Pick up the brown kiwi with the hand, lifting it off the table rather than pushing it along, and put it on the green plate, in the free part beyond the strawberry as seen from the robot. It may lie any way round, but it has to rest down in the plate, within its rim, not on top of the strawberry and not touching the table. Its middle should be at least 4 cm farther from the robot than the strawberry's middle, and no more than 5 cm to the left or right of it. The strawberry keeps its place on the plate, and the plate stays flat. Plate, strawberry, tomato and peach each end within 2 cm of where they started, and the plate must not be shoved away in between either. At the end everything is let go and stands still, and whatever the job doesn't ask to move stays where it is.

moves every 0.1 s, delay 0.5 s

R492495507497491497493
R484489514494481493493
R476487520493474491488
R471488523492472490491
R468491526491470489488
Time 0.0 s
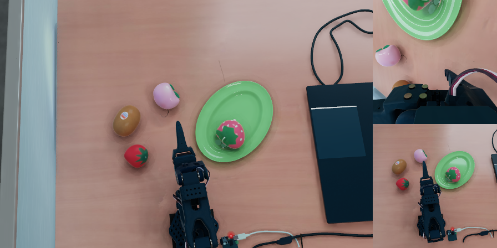C567 R496833371489584553517554417113

R466493529491469488491
R468496526490472489488
R470497525491474490491
R476499520494480493488
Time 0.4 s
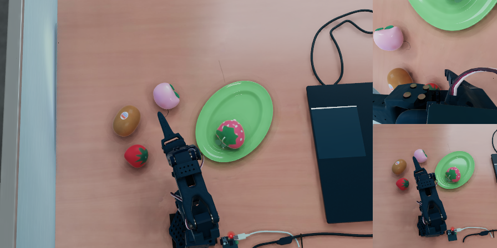C567 R486828379484591538553540425100

R480500515495485495491
R489500508497492497495
R496501503
hold
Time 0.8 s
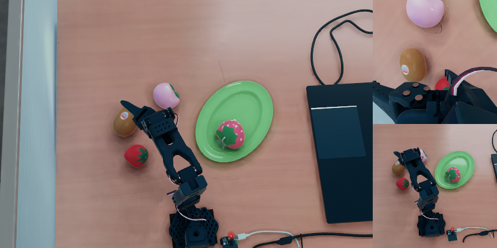C567 R474826388488597521581522446087

hold
hold
R500511499497499498500
R501520498494499497500
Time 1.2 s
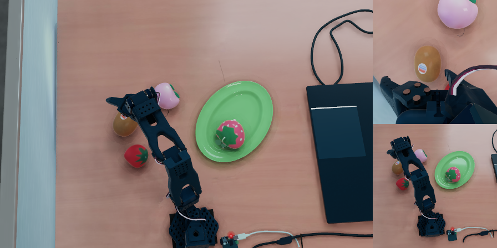C567 R469826392490598516588516455079

R501524498494499497500
R500524500496499498500
R499521500497500498500
R498518500
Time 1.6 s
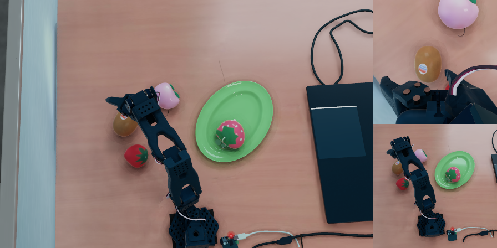C567 R469827391491599514588515455079

R499514501
R499511500499499499500
R498506501499499500480
R496502502500499500480
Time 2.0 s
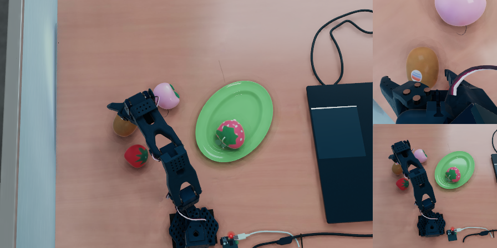C567 R469836391494600508589509455079

R496500502501499501460
R498502501500499500460
R500502500499500499460
R500501499499500499460
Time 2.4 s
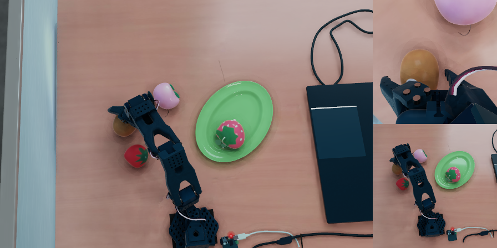C567 R469840391496600505589506455073

R500494499499500499460
R500488499499500500460
R500480500
R499474501502500501490
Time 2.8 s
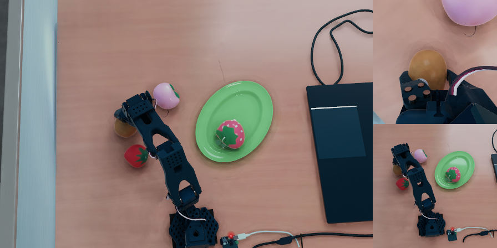C567 R468840392494599508590509456053

R498473503504500502490
R498475503504500502490
R499485502503500502490
R499495501
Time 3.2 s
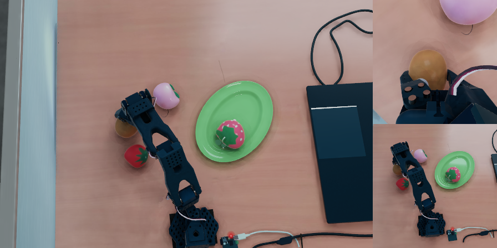C567 R468836391496600504590505456053

R499498500
R499498500
R499498500
R499497501
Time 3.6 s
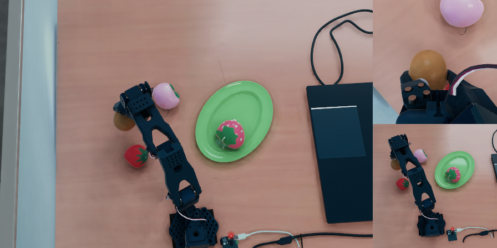C567 R468828392494600507590508456053

R499498501
hold
hold
hold
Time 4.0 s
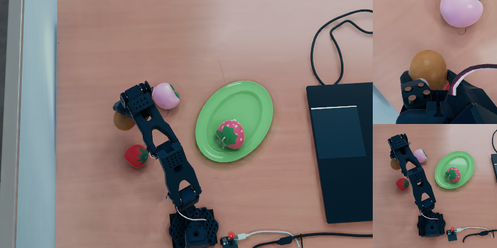C567 R468828392494600507590508456053

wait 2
R513500502501502500490
R526500504502504500490
R543501506502507499490
R552501506502509499490
R557500507502511498490
R558501507503511498490
R558501507503511498490
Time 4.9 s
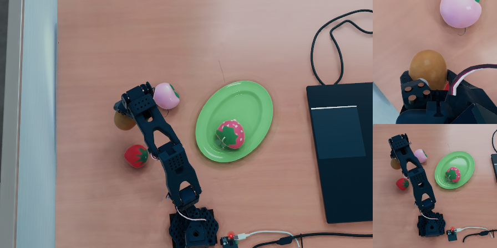C567 R472827392494599510589510455053

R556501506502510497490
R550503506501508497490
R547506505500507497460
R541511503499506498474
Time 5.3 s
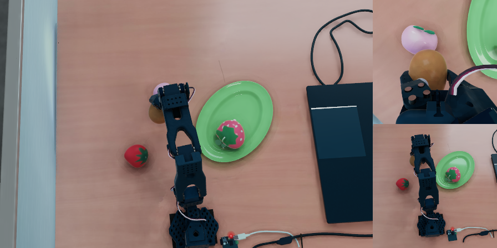C567 R494827397497599515582511444053

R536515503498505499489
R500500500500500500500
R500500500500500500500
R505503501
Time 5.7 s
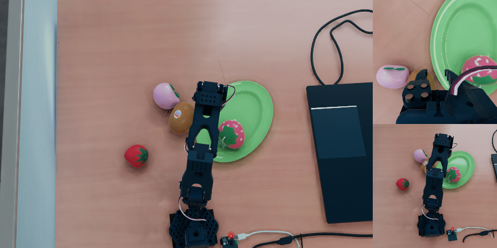C567 R516826401503598520576511435012

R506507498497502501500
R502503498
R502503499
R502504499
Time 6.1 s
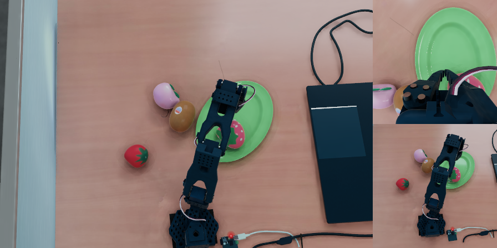C567 R521827402505597522575511434000

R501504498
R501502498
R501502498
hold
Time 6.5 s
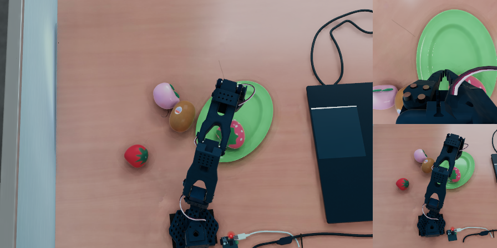C567 R523828403506598521573510433000

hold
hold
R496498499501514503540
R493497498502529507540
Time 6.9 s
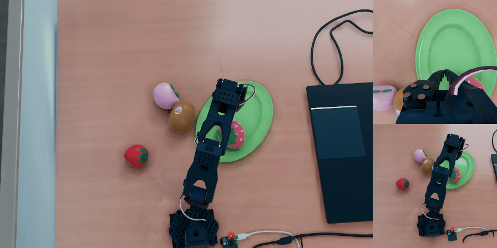C567 R523829402505598520573510433000

R490496498502534508540
R488495499502533507540
R489495499503532507537
R489495499503532507524
R489496500503533507510
R488496500503533507500
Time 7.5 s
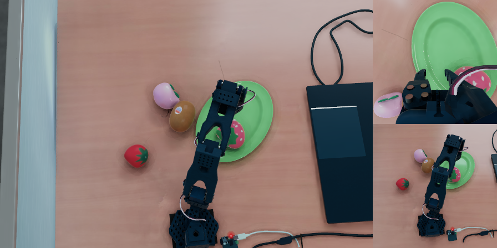C567 R522828401504598518544514412041

R488496500503533507500
R488497500503532507500
R489497500503532507500
R489497500502532507500
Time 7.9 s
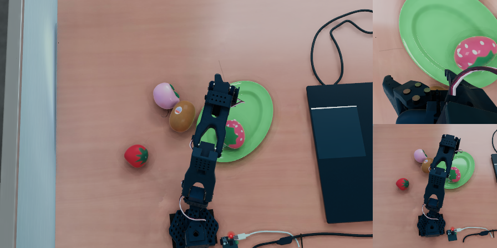C567 R518827400503598517494517402078

R489497499502533507500
R488497499502533507500
R488498499502532507500
R489498499502532507500
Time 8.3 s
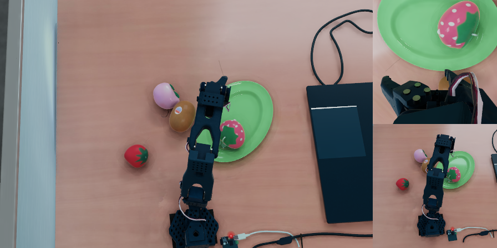C567 R514827399502598517444515418078

R489498498501532507500
R488498499501532507500
R488498499501533507500
R489498499501533507500
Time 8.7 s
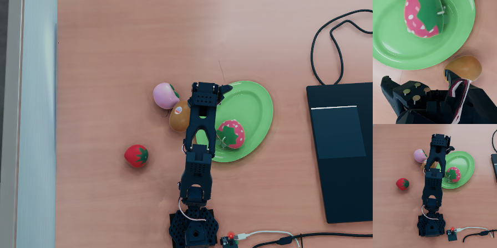C567 R510826398500598518410508457078

R493498499500518504500
R496498500501504501500
R497498501
R498499500
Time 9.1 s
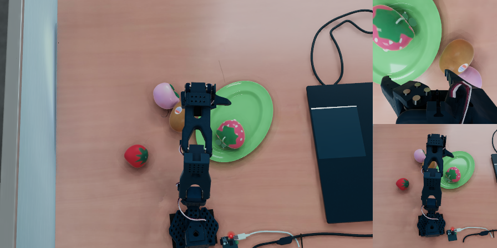C567 R506826397499598518400498507078

R498499500
R498498501
R498498501
hold
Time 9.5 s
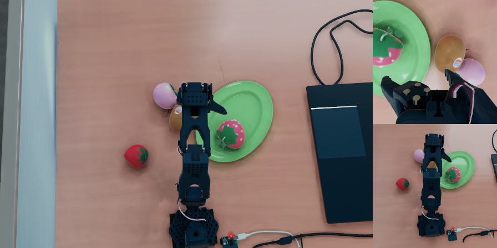C567 R505826397499598518403495522078

hold
hold
hold
R487503499496494500500
R474506499493488500500
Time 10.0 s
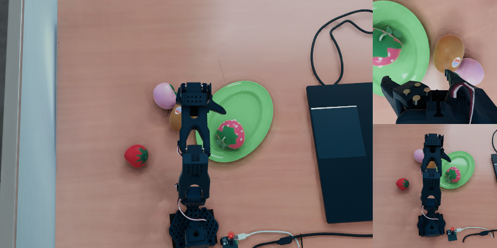C567 R505826397499598518403494523078

R473516499492488500500
R478524500493490499500
R486525500495494499500
R493524501497498500500
R498520500
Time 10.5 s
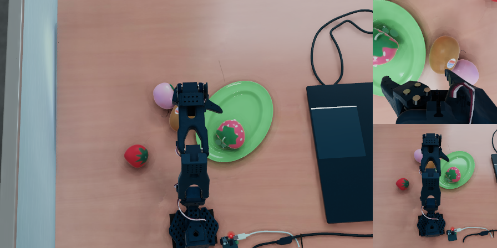C567 R499826397497599515401495514078

R500517499
R502510498498500500480
R503506498498501500480
R504503499499501500460
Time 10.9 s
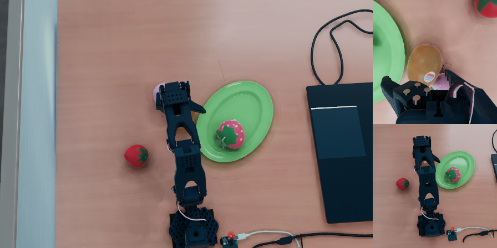C567 R493835397497599510400496505078

R504503499499501500460
R503501499500501500460
R502500499500501500460
R502494499499500500460
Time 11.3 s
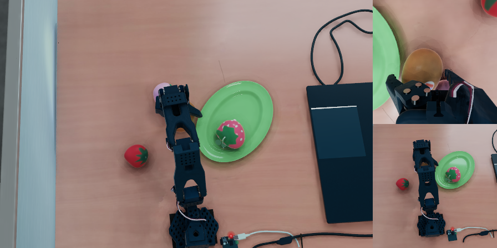C567 R493839397497600508400497506060

R502488500499500500460
R501480500501501500490
R501473502504501501490
R501473503505500501490
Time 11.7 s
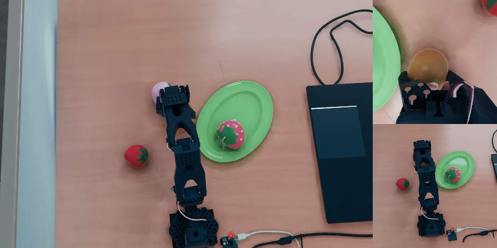C567 R493839397497600508400497506056

R502477502504500501490
R501487501
R501495502
R501498501
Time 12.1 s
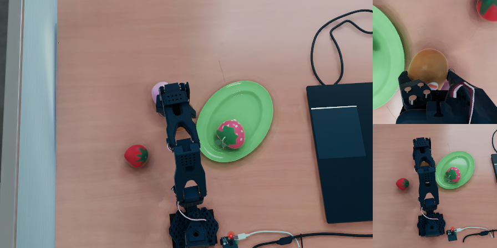C567 R493832396497600507400497506056

R501498501
R502499501
hold
hold
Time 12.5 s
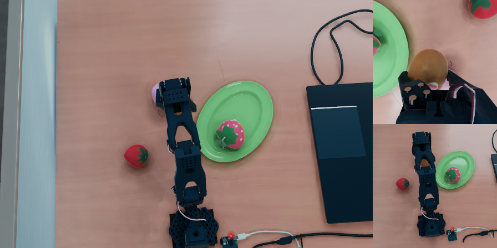C567 R493827396497599511400496506056

hold
R513499502501501500490
R526498504503502499490
R539497508506502498490
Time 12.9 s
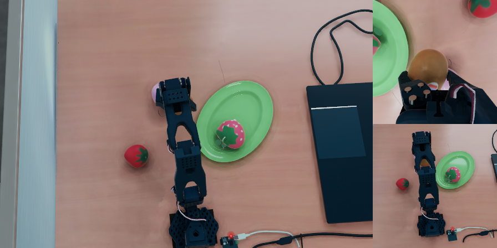C567 R493827397497599511400496506056

R546496510507502497490
R547498510507502496490
R545500511507501495490
R537510508503500496490
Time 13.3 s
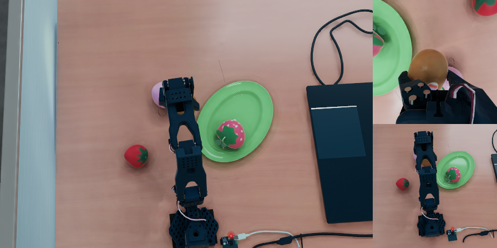C567 R498826397497599512400496508056

R531516507501500497490
R520522505499499498490
R513523504498499499490
R506522502497499500490
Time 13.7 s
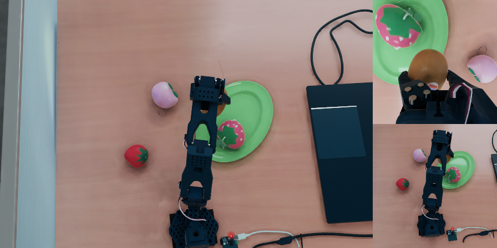C567 R517825402503598521400501510056

R504520501497500501490
R502513501
R502511501
R501506501
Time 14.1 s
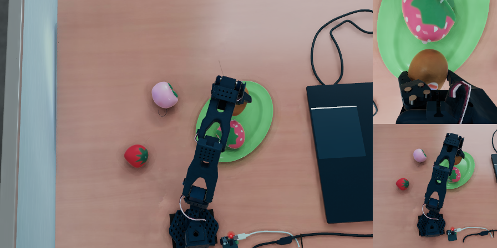C567 R526833404505598520400503509056

R500505500
R500504499
R500504499
R500504499
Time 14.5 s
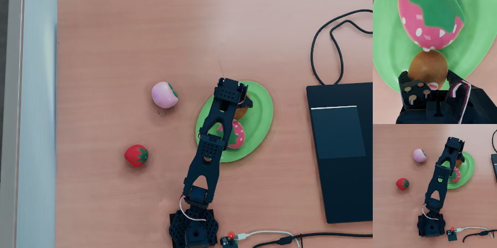C567 R527838405505598519401503510056

R500504499
R500503499
R500503499
R500502499
R500501500499499500514
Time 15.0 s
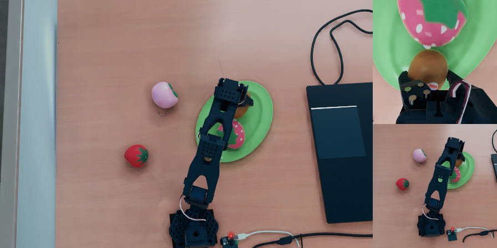C567 R527838405505598520401503510056

R499501500499499500507
R498501499499499500513
R496499501500499500508
R497489501501499500506
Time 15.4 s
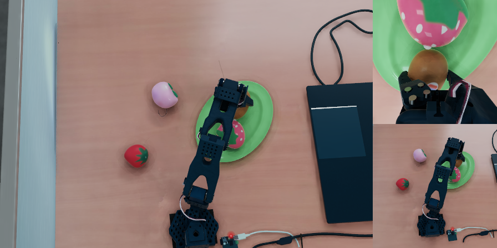C567 R527838405505598520401503510056

R498479500502499499500
R498466499505499498500
R498455501508499497500
R487455496509496497500
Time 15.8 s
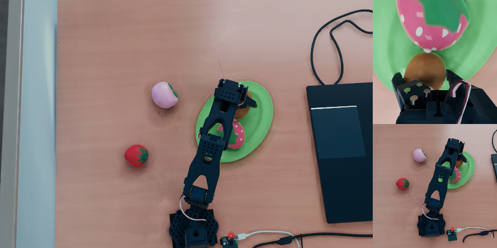C567 R527840404504598517400503509069

R476458491510492497500
R463470485505487499500
R457481483502483500500
R463489486501485500500
